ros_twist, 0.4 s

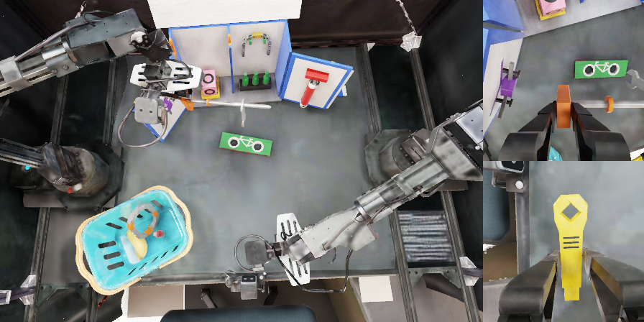R -233 -85 88, -13 16 -98, 99 12 -11, 19. L 133 136 232, -4 -17 -99, -21 -96 17, 14. Camera -182 14 814, 25 -1 -97, -5 -100 -1

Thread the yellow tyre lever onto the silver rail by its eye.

right_twist: {linear: {x: 0.120, y: 0.041, z: 0.088}, angular: {x: 0.60, y: 0.27, z: -0.12}}
right_gripper: {position: 0.007}
left_twist: {linear: {x: 0.000, y: 0.000, z: 0.000}, angular: {x: 0.00, y: 0.00, z: 0.00}}
left_gripper: {position: 0.000}
